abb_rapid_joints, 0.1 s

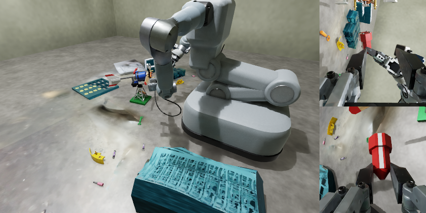R joints -38 25 -37 129 104 -24 23, 275 -14 294, 21 68 -71, 31 -73 -61, 22. L joints 60 -7 48 -114 -131 0 49, 246 128 334, 55 -82 -15, 22 -3 98, 38. Camera -277 1069 770, 41 -73 -54, -87 -49 1
T_ROB_R: MoveAbsJ [-38.1,25.2,-37.2,128.6,103.5,-23.6,22.6], vmax, fine, tool0;
T_ROB_R: g_MoveTo 21.6;
T_ROB_L: MoveAbsJ [60.2,-7.5,47.7,-113.8,-131.4,-0.1,48.7], vmax, fine, tool0;
T_ROB_L: g_MoveTo 38.1;

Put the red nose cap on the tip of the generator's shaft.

T_ROB_R: MoveAbsJ [-34.8,25.7,-40.2,130.0,102.3,-22.8,27.8], vmax, fine, tool0;
T_ROB_R: g_MoveTo 0.0;
T_ROB_L: MoveAbsJ [60.2,-1.5,47.7,-115.3,-130.4,1.2,50.3], vmax, fine, tool0;
T_ROB_L: g_MoveTo 38.2;
